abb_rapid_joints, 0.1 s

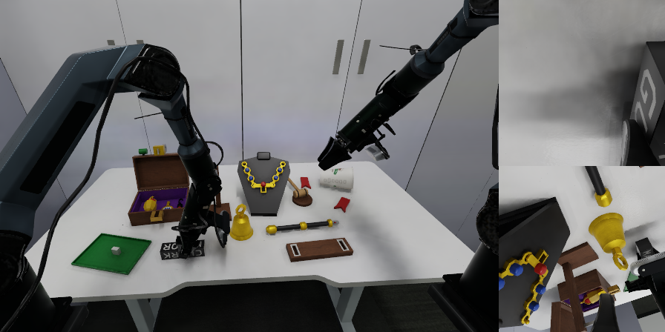R joints -5 110 -62 48 58 75, 339 -189 226, 1 63 -78, -94 27 20, 50. L joints -37 138 -62 33 34 21, 265 178 20, -1 34 -94, -100 -4 0, 30. Camera -175 34 505, 87 -5 -48, -6 -100 0
T_ROB_R: MoveAbsJ [-4.9,110.2,-62.5,48.4,58.2,74.7], vmax, fine, tool0;
T_ROB_R: g_MoveTo 50.4;
T_ROB_L: MoveAbsJ [-37.0,138.4,-62.2,32.7,34.0,20.8], vmax, fine, tool0;
T_ROB_L: g_MoveTo 30.0;

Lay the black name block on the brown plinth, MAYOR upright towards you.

T_ROB_R: MoveAbsJ [-3.4,113.4,-65.2,54.1,61.4,82.1], vmax, fine, tool0;
T_ROB_R: g_MoveTo 49.6;
T_ROB_L: MoveAbsJ [-37.6,132.0,-61.0,28.3,37.6,23.7], vmax, fine, tool0;
T_ROB_L: g_MoveTo 0.0;
